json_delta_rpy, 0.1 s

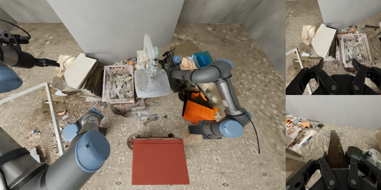R 857 -199 262, 62 32 -71, 54 -84 9, 61. L 374 614 733, 51 3 -86, 1 -100 -2, 87. Camera -4 80 1154, 39 -2 -92, -2 -100 1

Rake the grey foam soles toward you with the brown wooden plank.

{"right": {"position": {"x": 3.3, "y": 0.1, "z": -12.0}, "rotation": {"roll": 0.0, "pitch": -0.1, "yaw": 0.2}, "grip": 0.24}}
